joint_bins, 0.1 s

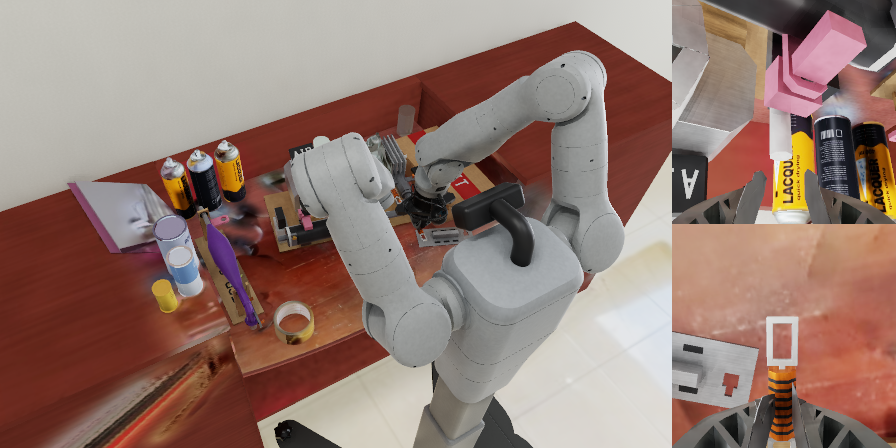R joints -117 88 114 -122 29 -18 27, 328 -88 107, 9 -1 -100, 18 98 1, 11. L joints 118 78 -117 -125 -6 24 -38, 477 149 199, 72 20 -67, -29 96 -2, 24. Camera -363 525 1178, 57 -31 -76, -48 -88 0

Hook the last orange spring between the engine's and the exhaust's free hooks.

123 116 123 144 113 120 135 0 128 128 128 128 128 128 128 76
